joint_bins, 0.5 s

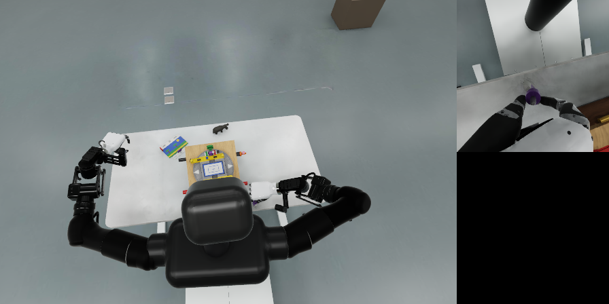R joints 65 -62 -17 104 -126 -26 29, 230 -175 32, -14 21 -97, 18 97 18, 16, tips -3 145 196, -3 166 211, -20 118 166, -41 123 160, -62 131 156. L joints -39 60 -61 -67 117 -23 -22, 512 416 175, 27 -25 -93, 93 -20 32, 31, tips 13 118 202, 14 169 216, 27 115 170, 49 119 164, 70 124 158. Camera -108 -35 1151, 49 -3 -87, -8 -100 -1

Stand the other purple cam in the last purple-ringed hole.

135 120 130 135 134 134 134 0 128 128 128 128 128 128 128 128 128 128 128 128 128 128 128 128 128 128 128 128 128 128 80 128 128 128 128 128 128 128 128 128 128 128 128 128 128 128
